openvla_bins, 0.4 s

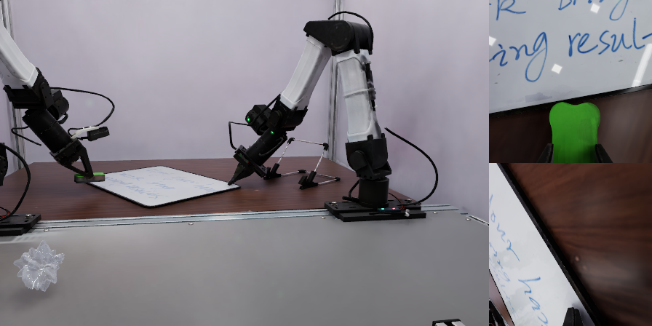R -35 50 1116, -68 70 22, 73 68 8, 0. L -404 24 1029, 50 75 42, 55 10 -83, 30. Camera 270, 0 -98 -18

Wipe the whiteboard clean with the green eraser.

128 128 128 128 128 128 0 165 129 125 127 123 127 0
